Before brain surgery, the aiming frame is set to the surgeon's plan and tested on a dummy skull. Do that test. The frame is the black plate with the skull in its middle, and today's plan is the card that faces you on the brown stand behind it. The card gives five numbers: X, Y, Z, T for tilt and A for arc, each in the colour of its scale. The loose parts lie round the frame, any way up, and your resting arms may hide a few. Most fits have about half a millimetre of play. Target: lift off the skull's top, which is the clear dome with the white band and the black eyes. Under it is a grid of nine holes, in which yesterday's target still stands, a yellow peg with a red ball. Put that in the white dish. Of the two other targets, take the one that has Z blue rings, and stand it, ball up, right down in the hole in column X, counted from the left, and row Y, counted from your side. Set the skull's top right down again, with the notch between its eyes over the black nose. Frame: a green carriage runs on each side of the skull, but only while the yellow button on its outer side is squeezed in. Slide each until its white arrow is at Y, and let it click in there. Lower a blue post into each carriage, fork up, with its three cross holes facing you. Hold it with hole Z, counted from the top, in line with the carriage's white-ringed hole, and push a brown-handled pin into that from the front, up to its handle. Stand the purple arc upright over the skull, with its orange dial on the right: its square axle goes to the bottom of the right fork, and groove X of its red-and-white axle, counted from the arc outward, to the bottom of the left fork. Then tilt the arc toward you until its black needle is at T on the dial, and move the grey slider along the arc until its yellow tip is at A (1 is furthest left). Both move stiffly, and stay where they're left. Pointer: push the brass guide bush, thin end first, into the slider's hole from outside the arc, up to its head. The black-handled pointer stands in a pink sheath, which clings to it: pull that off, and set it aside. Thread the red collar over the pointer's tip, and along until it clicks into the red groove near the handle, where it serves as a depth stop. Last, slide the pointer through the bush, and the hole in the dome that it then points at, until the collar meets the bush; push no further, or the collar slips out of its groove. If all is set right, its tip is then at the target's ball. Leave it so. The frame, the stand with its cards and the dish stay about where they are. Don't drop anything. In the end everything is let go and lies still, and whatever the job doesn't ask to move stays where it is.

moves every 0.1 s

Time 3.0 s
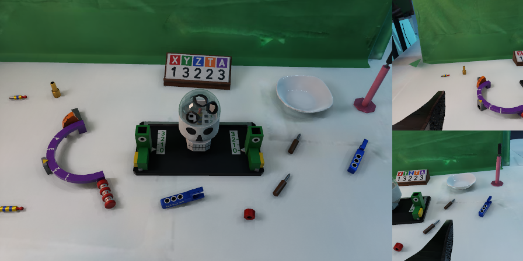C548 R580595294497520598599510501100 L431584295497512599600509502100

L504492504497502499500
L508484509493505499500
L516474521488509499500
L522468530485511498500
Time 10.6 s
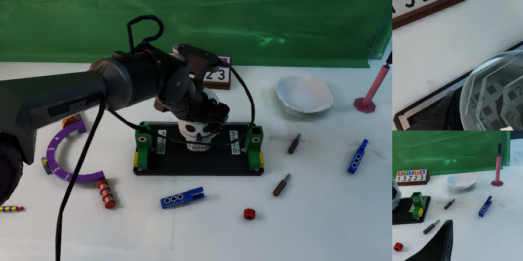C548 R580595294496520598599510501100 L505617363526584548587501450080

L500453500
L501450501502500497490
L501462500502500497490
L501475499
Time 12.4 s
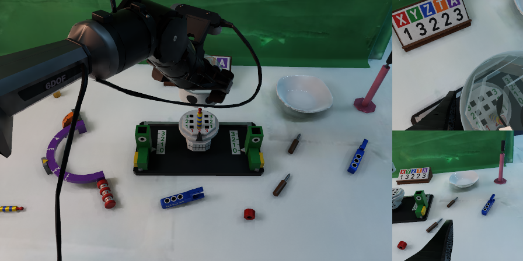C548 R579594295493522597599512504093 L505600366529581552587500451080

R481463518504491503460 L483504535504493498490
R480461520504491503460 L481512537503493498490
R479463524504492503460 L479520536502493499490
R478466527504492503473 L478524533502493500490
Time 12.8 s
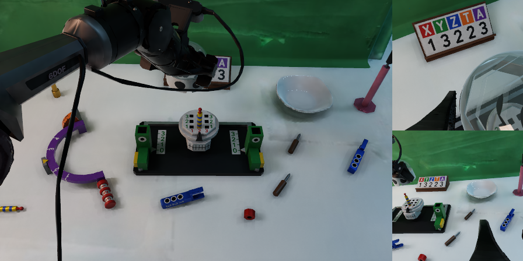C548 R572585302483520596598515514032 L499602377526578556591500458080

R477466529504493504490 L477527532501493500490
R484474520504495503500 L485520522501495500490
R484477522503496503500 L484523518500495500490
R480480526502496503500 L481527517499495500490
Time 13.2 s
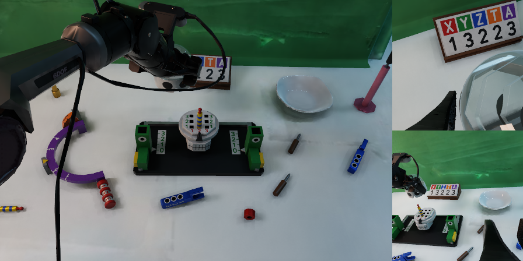C548 R566578309476519595596517521027 L492609384523579558593500464080

R475477532502495504500 L478533519499494501490
R483480523503497503500 L484527514499496501490
R482484524503498502500 L483527511498496501490
R478488528503498501500 L483528510498496501490
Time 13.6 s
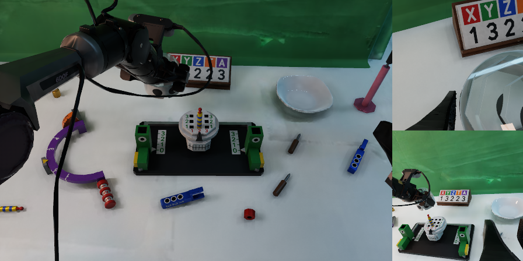C548 R559574318472518594595520525027 L486617388519580557595500469080

R473488534503498501500 L482531510498496502490
R482488525503499501500 L488525507498497501490
R481491524503499500500 L489522505498497501490
R476496526 L490520504
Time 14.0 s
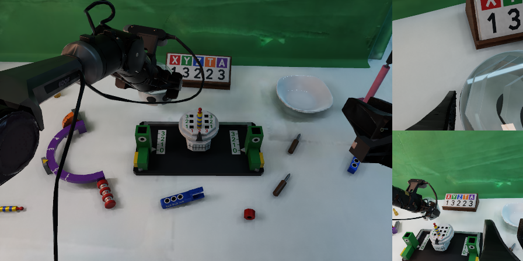C548 R552573326469517594594521527027 L482624389516582555596500471080

R470496531503499500500 L490521504499498501490
R480496523 L493518503
R479499522503500500500 L495519501
R475503524503499499500 L498519500
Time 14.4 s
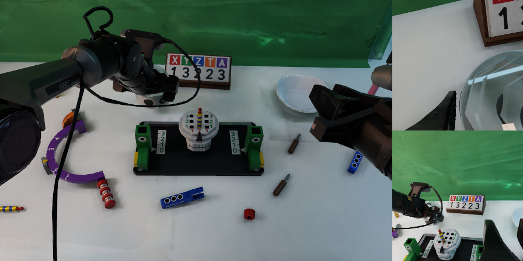C548 R544576334469518593594520528027 L480627390516582555596500473080

R469506528503499498500 L498519500
R478502520503500499500 L498517500
R478505518503501499500 L498518499
R475509519503501498500 L498518499
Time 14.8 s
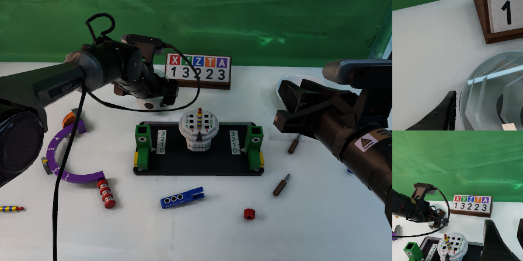C548 R535580341468518593594518529027 L480629390516582555596500472080

R469514522503501497500 L498520500
R478508516503501498500 L498517500
R479510514503501498500 L498514499
R476514514503501497500 L498511499
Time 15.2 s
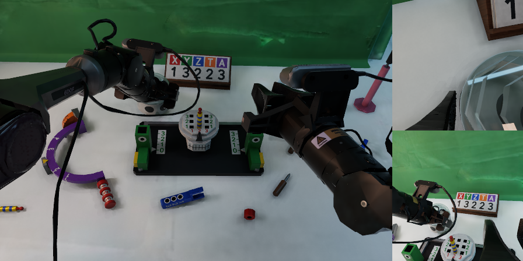C548 R528586346469519593595515528027 L480632390516582555596500472080

R470519516503501496500 L498510499
R478512511503501497500 L498510499
R480514509503501497500 L498510499
R477518509504501497500 L499508499
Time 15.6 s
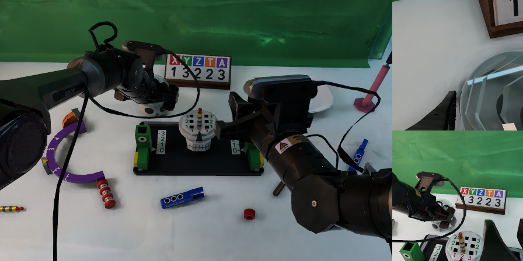C548 R521592349470520593595512528027 L480633390515582555596500473080

R474522509504501496500 L499505499
R480515507503501497500 L500502500
R484512505503501497500
R486510504503502498500
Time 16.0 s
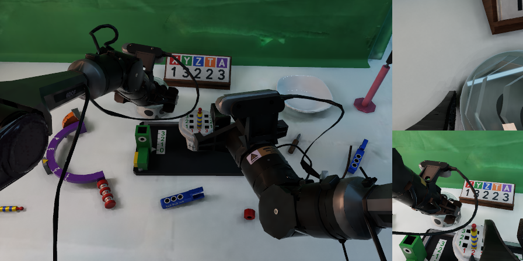C548 R513601351472520594596507527027 L480634390515583554596501473080

R487511503504501497500
R489509502503501498500
R491506502503501498500
R492503502503501499500
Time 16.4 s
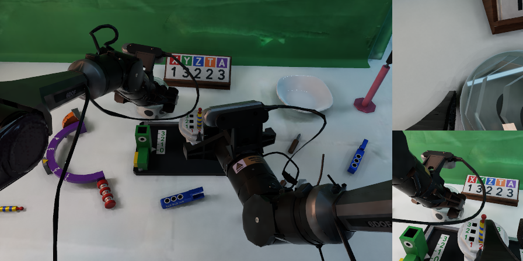C548 R510606351473519594596504527027 L480634390515583554596501473080

R492502502503501499500
R493502503
R493502503502500499500
R493503502502500498500
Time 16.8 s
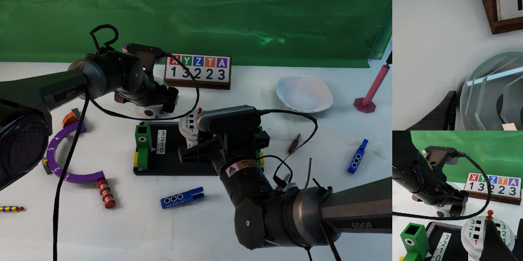C548 R509608352473519594596503527027 L480634390515583554596501473080

R495500502
R496498501
R498496502
R498496502
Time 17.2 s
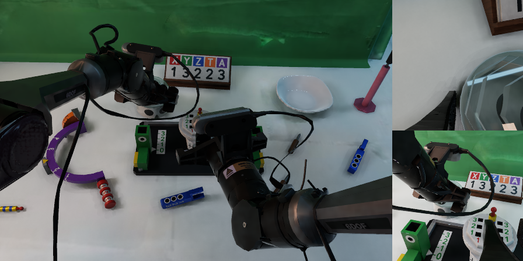C548 R508609351473519594596501527027 L480634390515582555596501473080

R498496502
R498496502
R499496501
R499498501
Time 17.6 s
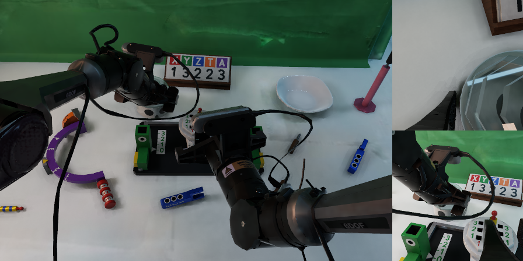C548 R508608352474518595596501527027 L480634390515582555596501473080

hold
hold
hold
hold
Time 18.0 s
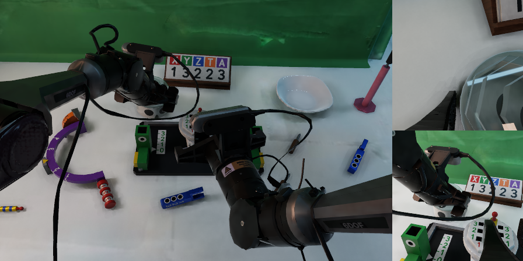C548 R507608352474518595596501527027 L480634390515582555596501473080

L500500500500500500519
L500500500500499500519
L500501499500500500512
L499503497
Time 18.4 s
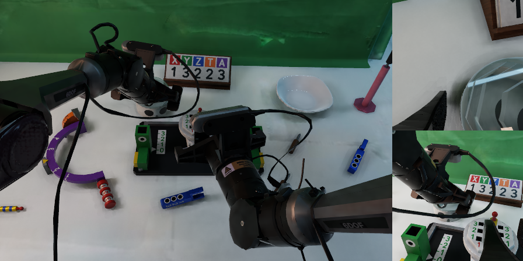C548 R507608352474518595596501527027 L480633391515582556596500473097

L499504497
L499504497
L499503497
L499503498
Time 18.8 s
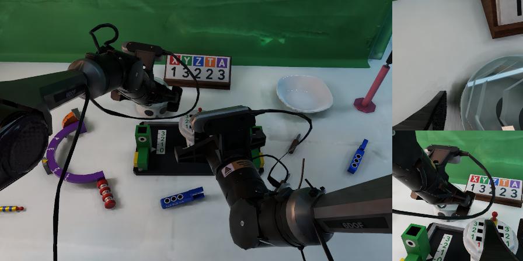C548 R507608352474518595596501527027 L480634391515582555596501473097

L498494493
L497484488
L497476484
L497472483
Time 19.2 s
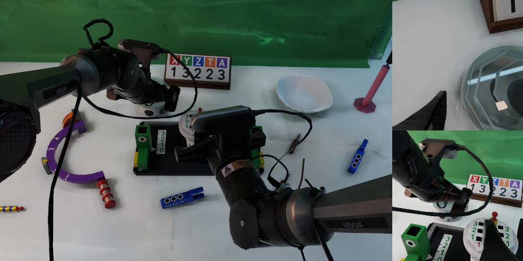C548 R507608352474518595596501527027 L479629387515582555596501473097

R497500508 L493473484500501502500
R493499516 L490474484500502504500
R492500520 L483475485500507509495
R495503520500500499500 L477476486501512514495
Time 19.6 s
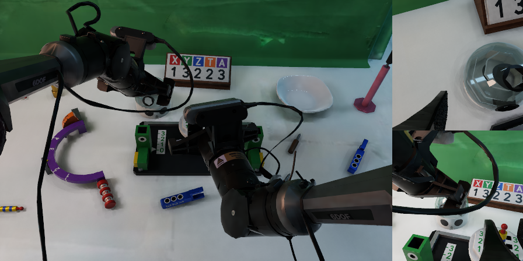C548 R505607356474516595596502526027 L476619382514582556595506469094

R498505516 L474480485500514517492
R498505512 L470485484499515519492
R499504507 L470491481497515519492
R499502504 L470495478495515519492
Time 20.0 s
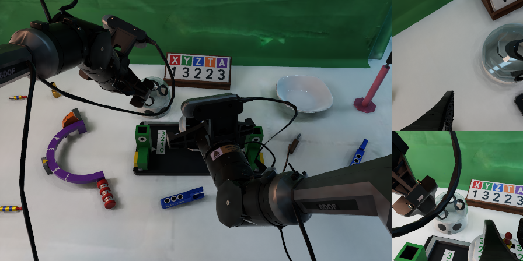C548 R504608360474516595597501526027 L467614377507584554585523453082

R500502502 L470499476493514519492
R500502502 L470502474492514518492
R501502502 L470505472491514518492
R501501502 L469507471491514517492
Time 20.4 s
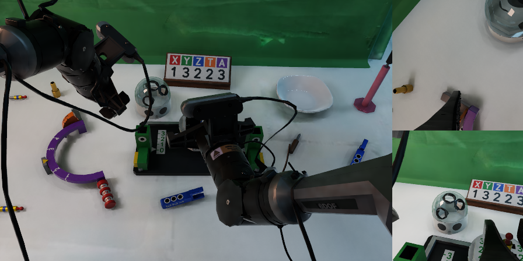C548 R504608360474517595597501526027 L458614369498588547571534438070

R501501502499499499495 L470509469490514517492
R500500501500500500495 L470510468489514516492
R500500500500500500492 L471511466487514516492
R500499500500500500492 L471512465486514515492
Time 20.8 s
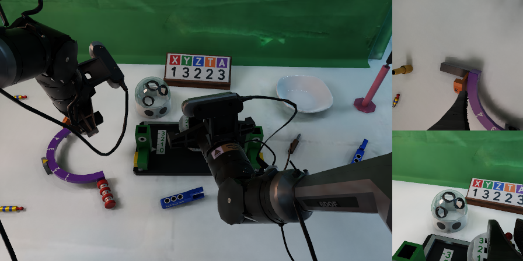C548 R504609360474517595596501527018 L449617359490592537553537424058

R500499500500500500492 L472512464486514514492
R500499500500500500493 L472513463485514514492
R500499500500500500494 L473513462485514513492
R500499500500500500495 L473512461484514513492
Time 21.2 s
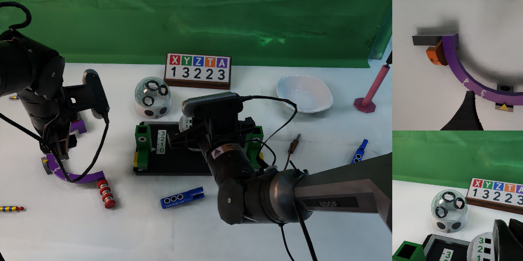C548 R504609360474517595596500527007 L441621348481595526534531411046

R500499500500500501495 L481508473489509509492
R500499500500500501495 L481507472488509508492
R500500500500500501495 L479508468487510508492
R500499500500500501495 L483507473489508507492
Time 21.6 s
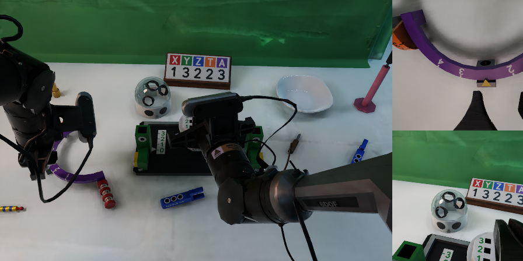C548 R504609360474517595596500527006 L435624339476596517521522405034

R500495500500500501506 L483506473489508507493
R500493500 L484505474489507506500
R500491500 L484505473488508506500
R501491500 L488504480491506505500
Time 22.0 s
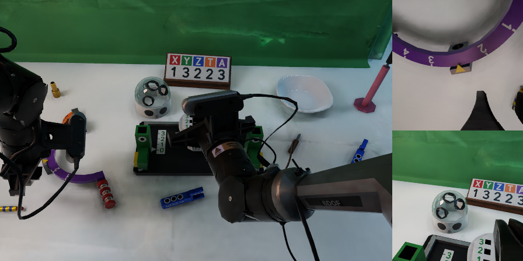C548 R504608360473518595596501527006 L431625333472596511513515402030

R500491500 L490503482492505504500
R500490500 L490502483493504504500
R500490499 L490502483493504504500
R501491500 L491502485493503504500
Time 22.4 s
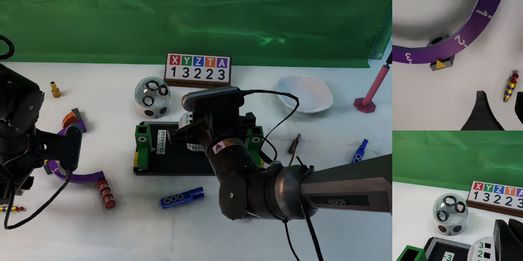C548 R504606360473518595596501527006 L429626328469595506506508401030

R501492500 L492502487493503503500
R501493500 L492502487494503503500
R501493500 L492502487494503503500
R501493500 L492502487494502503500
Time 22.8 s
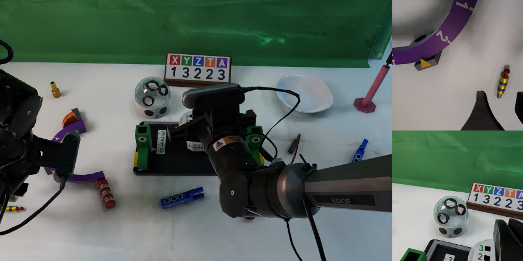C548 R504605360473518595596501528006 L427627325468595503503504400030

R501494500 L493501489495501502500
R501495500 L495500492496501502500
R501496500 L496500494497500502500
R501497500 L497500495497500501500
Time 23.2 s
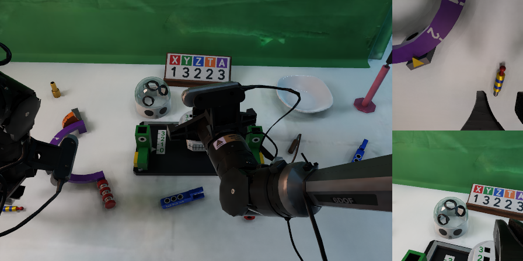C548 R504604360473518595596501528006 L426627324467594502502503400030

R501497500 L497500495
R501497500 L497500495
R501497500 L498500496
R500498500 L499500497
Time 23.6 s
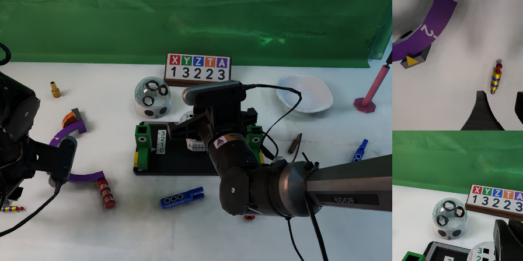C548 R504603360473517595596501527006 L426627323466594500502501400030

hold
hold
hold
hold
R502490503501500503490 L497510498
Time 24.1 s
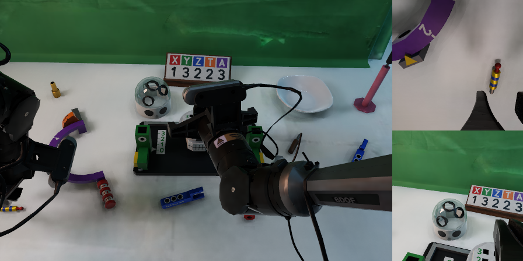C548 R504603361474517595596501527006 L426627323466594500502500400030

R505479506501500506494 L493520497499499500500
R512473515500500512495 L492524498
R519472523499500517495 L493525501
R517481520499500514495 L496518503
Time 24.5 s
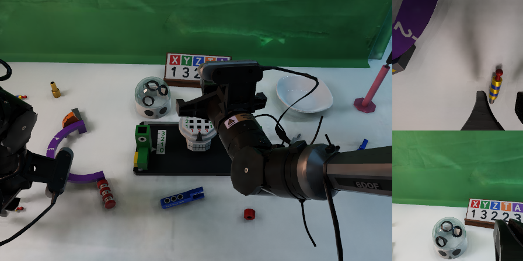C548 R508595365473513595596514525006 L423633321466594498502499400030

R520488522497501514495 L497514502
R523492524495501515495 L497512502
R520494522494501513495 L498510502
R523498523493502513495 L499508502
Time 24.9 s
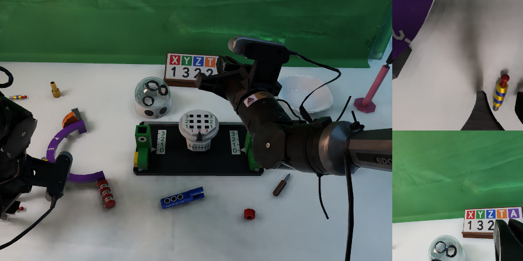C548 R515592373473514595593530522006 L422635322466594499502499400030

R526502525491503513495 L500506501
R524504522491502511495 L500505501
R526509523490503511495 L500505501
R528513524488504511495 L501504502
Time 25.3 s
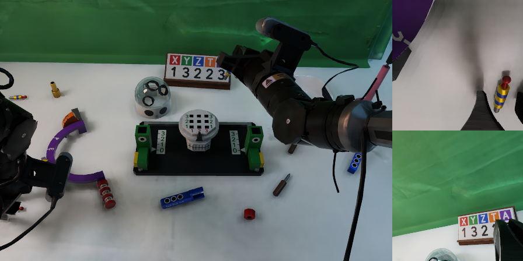C548 R524592380475519595588545514006 L422636322466594499502499400030

R524513520489503509495 L501503501
R526518520488504509495 L500502501
R528521521486505509495
R523520518488504508495
